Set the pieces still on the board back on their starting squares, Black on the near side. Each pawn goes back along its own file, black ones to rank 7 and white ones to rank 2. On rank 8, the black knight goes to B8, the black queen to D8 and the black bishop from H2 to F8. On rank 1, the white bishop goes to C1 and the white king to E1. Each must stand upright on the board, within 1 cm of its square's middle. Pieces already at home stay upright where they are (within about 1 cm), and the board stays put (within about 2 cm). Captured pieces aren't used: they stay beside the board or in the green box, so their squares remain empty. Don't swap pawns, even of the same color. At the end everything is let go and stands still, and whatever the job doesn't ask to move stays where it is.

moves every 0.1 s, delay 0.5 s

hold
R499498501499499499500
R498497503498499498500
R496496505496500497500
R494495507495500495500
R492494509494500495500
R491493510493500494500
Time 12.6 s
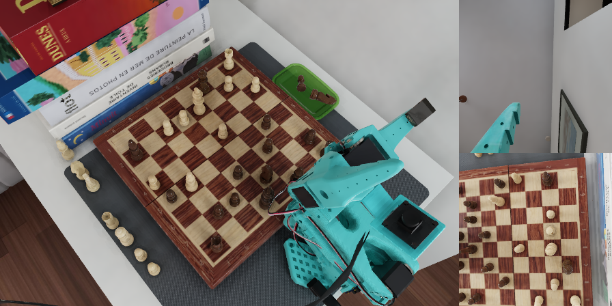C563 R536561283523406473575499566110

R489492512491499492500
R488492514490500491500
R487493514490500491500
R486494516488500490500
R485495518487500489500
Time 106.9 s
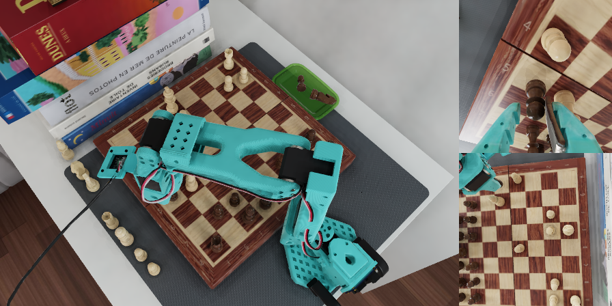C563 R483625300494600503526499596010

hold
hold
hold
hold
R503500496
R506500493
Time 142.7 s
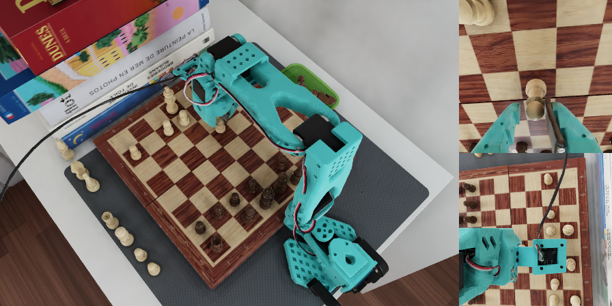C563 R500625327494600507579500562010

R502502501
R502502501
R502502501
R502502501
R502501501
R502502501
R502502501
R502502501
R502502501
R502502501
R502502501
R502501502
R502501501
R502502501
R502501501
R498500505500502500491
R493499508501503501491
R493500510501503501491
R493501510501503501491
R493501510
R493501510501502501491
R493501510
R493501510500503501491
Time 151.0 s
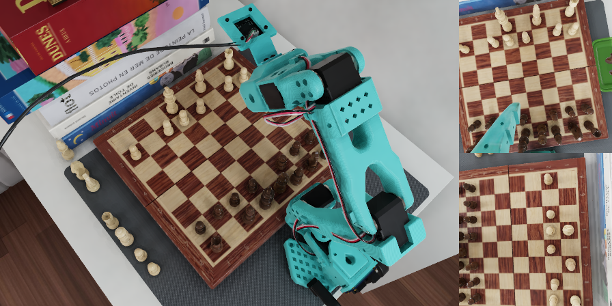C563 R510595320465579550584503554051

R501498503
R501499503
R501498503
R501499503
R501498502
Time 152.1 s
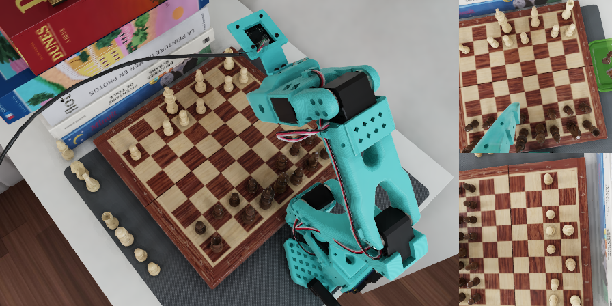C563 R512595319463576553584502555051

R501498503
R501499502
R501498502
R501498503
R501499503
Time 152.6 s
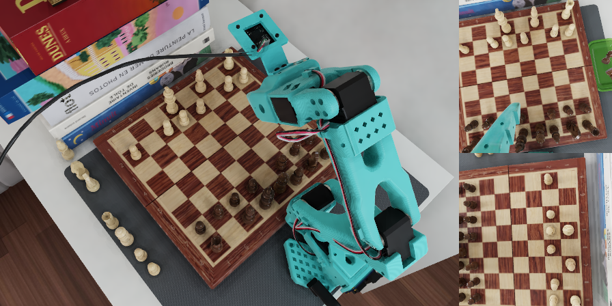C563 R512595319464576553584502554051

R501499502
R501498502
R501498503
R501498503
R501499502
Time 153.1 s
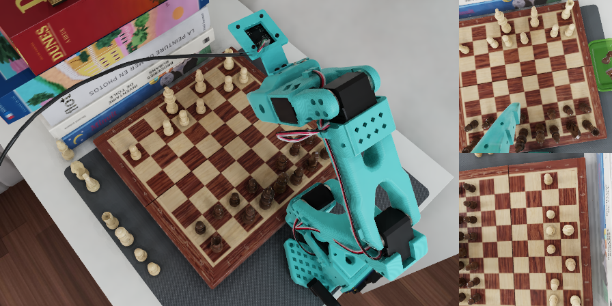C563 R512595319464576553584502554051

R501499502
R501498503
R501498503
R501498502
R501499502
R501499502
R501498503
R501498503
R501499502
R501499502
R501498503
R501498502
R501498502
done
